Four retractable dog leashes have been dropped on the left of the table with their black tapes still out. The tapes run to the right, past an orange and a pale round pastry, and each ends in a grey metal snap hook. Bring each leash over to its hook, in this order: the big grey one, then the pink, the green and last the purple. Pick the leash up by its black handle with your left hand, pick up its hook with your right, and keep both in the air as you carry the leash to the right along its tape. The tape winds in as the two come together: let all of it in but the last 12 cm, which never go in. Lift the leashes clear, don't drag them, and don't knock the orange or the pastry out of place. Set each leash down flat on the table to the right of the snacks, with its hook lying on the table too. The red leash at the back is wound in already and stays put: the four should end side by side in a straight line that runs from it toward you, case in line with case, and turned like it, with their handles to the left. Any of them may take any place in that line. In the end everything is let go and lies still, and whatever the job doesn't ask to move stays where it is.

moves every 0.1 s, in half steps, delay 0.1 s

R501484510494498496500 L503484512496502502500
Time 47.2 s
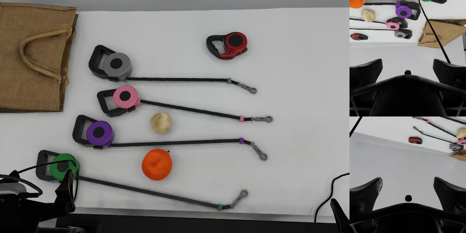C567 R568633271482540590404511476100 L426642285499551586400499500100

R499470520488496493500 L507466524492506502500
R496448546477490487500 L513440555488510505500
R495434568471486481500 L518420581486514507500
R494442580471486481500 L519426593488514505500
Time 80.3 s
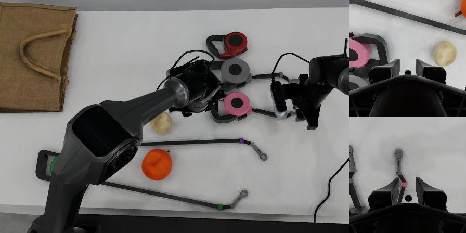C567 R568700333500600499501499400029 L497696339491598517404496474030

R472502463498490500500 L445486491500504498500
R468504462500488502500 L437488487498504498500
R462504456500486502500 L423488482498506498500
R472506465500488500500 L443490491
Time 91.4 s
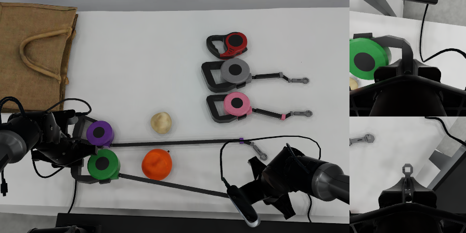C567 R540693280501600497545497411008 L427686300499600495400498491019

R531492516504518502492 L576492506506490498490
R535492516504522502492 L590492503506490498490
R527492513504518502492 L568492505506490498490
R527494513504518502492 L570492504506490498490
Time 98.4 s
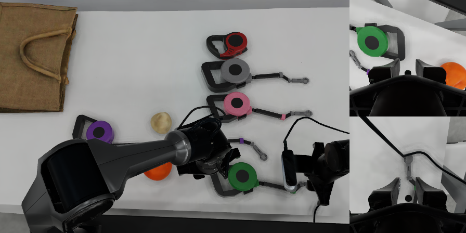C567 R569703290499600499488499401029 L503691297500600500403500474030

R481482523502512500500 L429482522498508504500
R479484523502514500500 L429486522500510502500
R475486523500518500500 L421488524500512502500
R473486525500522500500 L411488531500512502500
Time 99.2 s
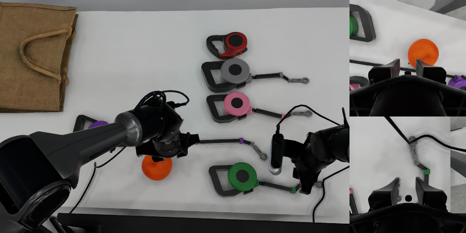C567 R562700296499600500471500404029 L482688305499600498402498482030

R479494519500520500500 L433496525502512500500
R479494519498520500500 L433496525502514500500
R477494521498520500500 L427498528502514500500
R471494525500526500500 L416498532502516502500
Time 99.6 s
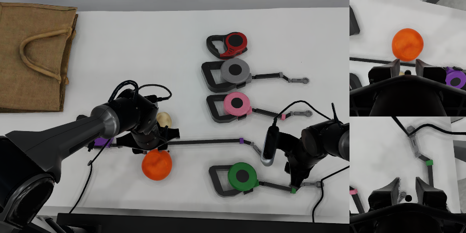C567 R559700299500600500459500409029 L469688310499600497401499488030

R477494519500522500500 L433498523502514502500
R477494519500522500500 L433498523502514502500
R475494521500524500500 L425498526502516500500
R471494523500526500500 L414498532502516500500
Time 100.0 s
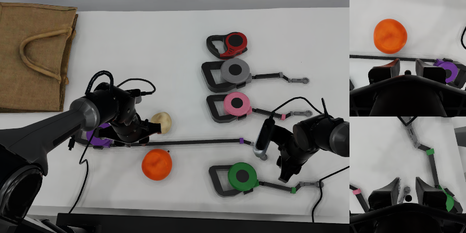C567 R555700302500600500449500414029 L460688314499600497400499493030

R477492519500522500500 L431498524502514502500
R479494519500520498500 L433498521502514502500
R477494521500522498500 L427498526502514502500
R473496523500524498500 L413500530502516502500
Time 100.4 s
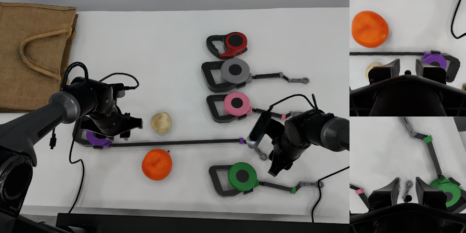C567 R552700304500600500439500421029 L449688318500600497400500499030

R479494521500518500500 L431498526502514502500
R479496521500516500500 L433502527502514502500
R475496521500518500500 L427508528500514502500
R471498523500520500500 L415512530500514502500
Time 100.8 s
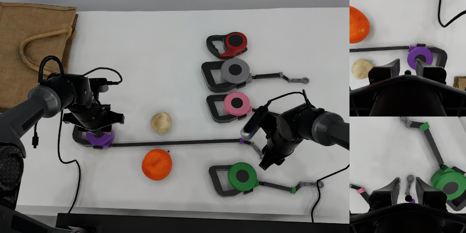C567 R549701307500600500431500428029 L438688323500600498400500505030

R477496519500518500500 L433510523500512502500
R477500519500516500500 L435516523500512502500
R475502519500514500500 L431522526500510502500
R475504519500514500500 L427526528500510502500
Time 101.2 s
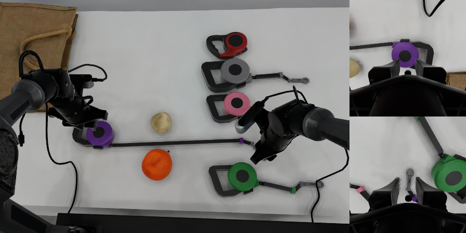C567 R545702310500600499424500435029 L426691328501600497401501510030

R479502517500512500500 L439520523500508502500
R483504515500508500500 L453524518500508502500
R485504513500506500500 L463526514500506502500
R487504511 L469526512500506502500
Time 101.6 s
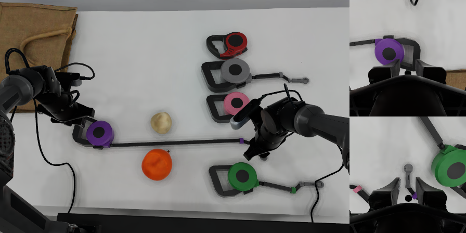C567 R543703312500600499421500439029 L418694331501600497401501512030

R487502511502504500500 L472522509502506502500
R489498511 L478514505
R491498512 L482514505
R493500512 L486516503
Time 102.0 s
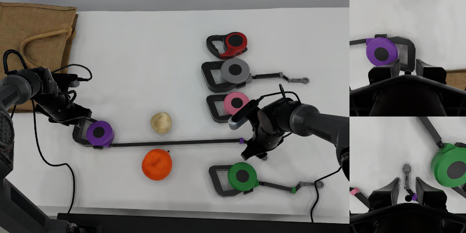C567 R542705312501600498420500441029 L415697332501600498401501514030

R493500512 L488520501
R493498512 L490514501
R491498514 L490514499
R491498514 L490516499
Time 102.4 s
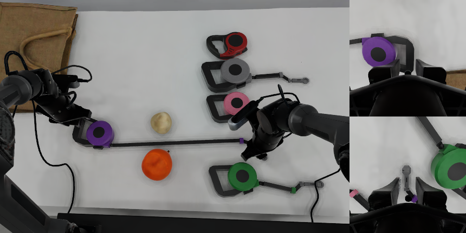C567 R542706311501600497419499441029 L415699333501600498401501514030

R491498514 L492512496
R491496514 L492508496
R491494514 L494506494
R491494514 L494506494
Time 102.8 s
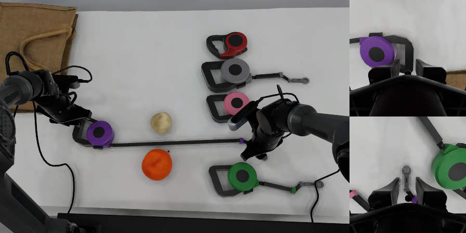C567 R542707311501600497419499441029 L414700333501600499401501514030

R493494514 L494504494
R495494512 L494504494
R496496508 L494504494
R498498504 L496504494
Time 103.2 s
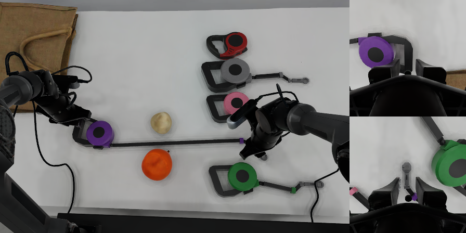C567 R541706313501600498419500441029 L414701333500600499401501515030

L498502496
hold
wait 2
R498506502 L502512498
R498514502 L504524496
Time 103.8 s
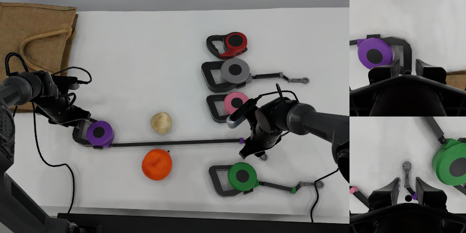C567 R541706313501600499419500441029 L413701333500600498401500515030

R498520502 L502532498
R500524500 L502534500
R500522500 L500528502
R502520498 L500524502
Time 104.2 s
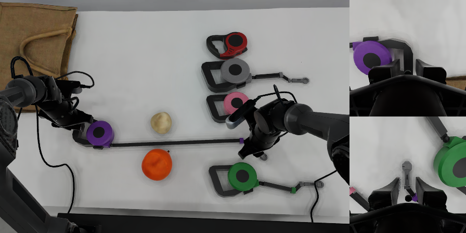C567 R540709314501600500419500441029 L414707332500600498401501516030

R502514496 L500516502
R502512496 L500514502
R504512494 L500514502
R504512494 L500516502
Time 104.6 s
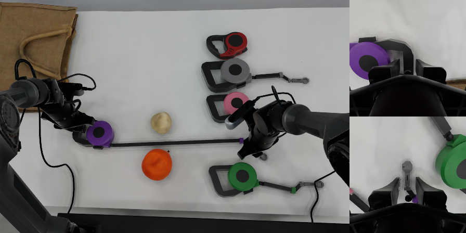C567 R540710314500600500419500441029 L414709332500600498401500516030

R504512494 L500516500
R504510494 L500508500
R504508494 L500502500
R504506492496502498470 L500498500500498500470
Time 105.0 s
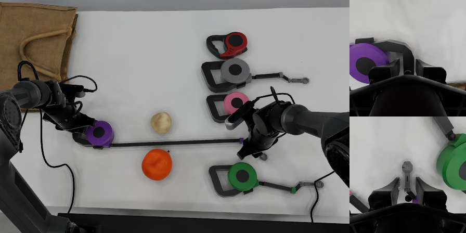C567 R540712314500600500419500441029 L414711332500600498401501516030

R504504492496502498470 L500498502500500500470
R504504494498502498484 L500498500500500500482
R504502494498500500493 L500498500500498500482
R504502494498500500492 L500498500500498500482
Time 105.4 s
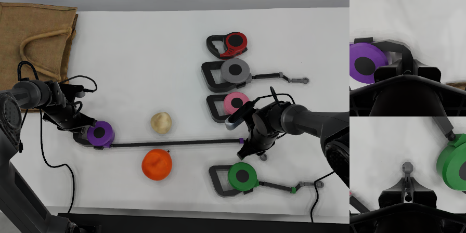C567 R540712314501600500419500441008 L414711332500600498401500516019

R504502494498500500492
R504502494
R504502494
R502502494
R502502494
R502502496
R502502496
R502502496
R502502496
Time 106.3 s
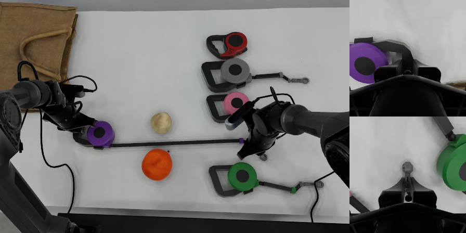C567 R540712314501600500419500441008 L414711332500600498401500516019

R502502496
R502488496 L500482502
R500474496 L500464502
R500460498 L500446502
R496446506 L498434504
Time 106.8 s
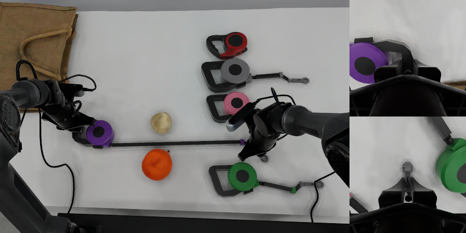C567 R541711313501600498419500441008 L414708332500600498401500515019

R495438510 L498428506
R493436512 L498426506
R491434516 L500426506
R491432518 L500428506
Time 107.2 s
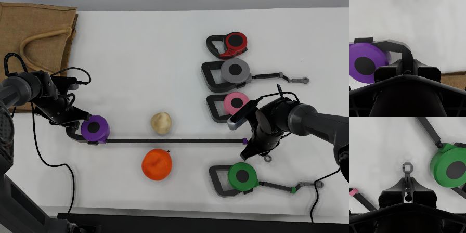C567 R541704311502600497419500441008 L413699332499600498401500515019

R491434518 L504430506
R493436518 L506432504
R503448518506496502492 L534448500502500500490
R511460519506490502492 L560464499502498498490
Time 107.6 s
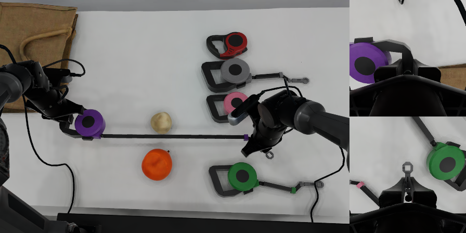C567 R541697311502600497420499441008 L413689332499600498401499514019

R519470521506484502492 L582478496502494498490
R525476519506480502492 L592486489500490498490
R529478517504476502492 L595490485500488498490
R521482513504484502492 L568492489500492498490
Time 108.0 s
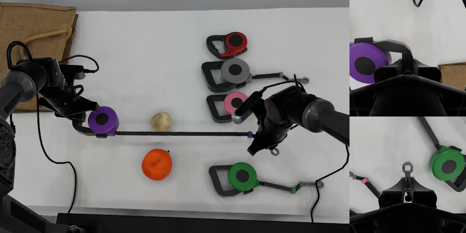C567 R545694313501600498426499433008 L426686331499600498401499510019

R521484513504482502492 L568492489500490498490
R525484511504478502492 L574492488500488498490
R529484513504472502492 L589492485500486498490
R521484513506478502492 L570492488500490498490
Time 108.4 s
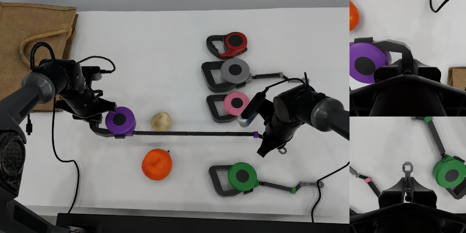C567 R549694312501600497435498424008 L437686329498600498400498505019

R519484515506478502492 L569492486500488498490
R523484515506474502492 L575492484500486498490
R527484515506470502492 L589494481500484498490
R529486515506468502492 L595494483500484498490
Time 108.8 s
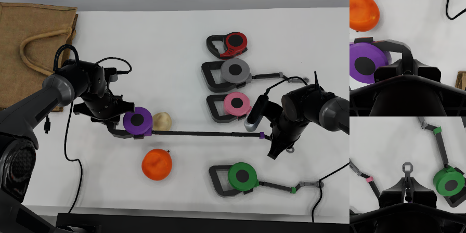C567 R553694312501600496447497416008 L449686327498600498400498498019

R529486517506466502492 L595494485500482498490
R529486517506466502492 L595496485500482498490
R529486519506468502492 L595496485500482498490
R529486519508468502492 L597496485500484498490
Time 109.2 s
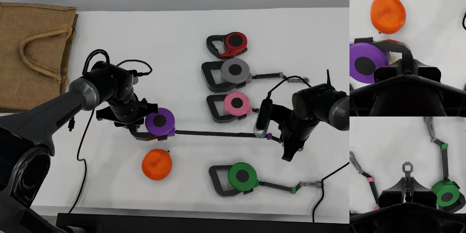C567 R558694312501600495463496407008 L463685324498600499401498488019

R529486519508468502492 L597496485500484498490
R521486517508478502492 L572498488500488498490
R521486519508480502492 L572500488498488498490
R523488519508480502492 L577500488498488498490
